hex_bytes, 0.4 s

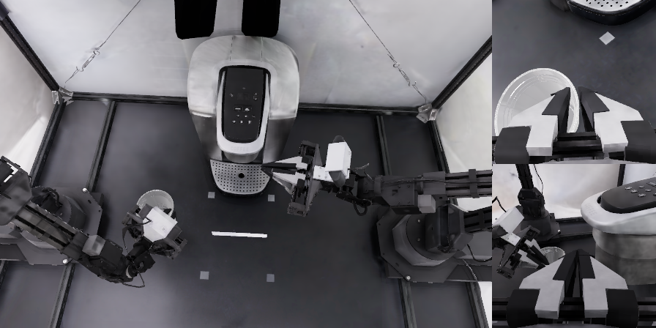R 57 616 287, -97 1 23, 23 0 97, 0. L -176 806 245, 29 57 77, 80 30 -52, 9. Camera 878, 2 90 44, 100 -2 0

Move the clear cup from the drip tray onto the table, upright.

81484F8607E2807805FFF8017F980180080080033A
